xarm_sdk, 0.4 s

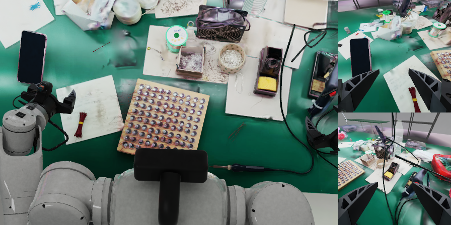R 267 -404 215, 76 33 -56, 42 -91 2, 80. L 331 342 120, 66 -16 -73, -26 -97 -3, 80. Camera -21 -2 1394, 23 1 -97, 5 -100 0
right.set_servo_cartesian([267.1, -404.1, 214.7, 177.7, -55.9, 26.5])
right.set_gripper_position(850)
left.set_servo_cartesian([331.2, 342.2, 120.1, -177.9, -42.8, -16.3])
left.set_gripper_position(850)

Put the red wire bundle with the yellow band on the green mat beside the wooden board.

left.set_servo_cartesian([267.2, 301.9, 69.0, -180.0, -32.9, -13.2])
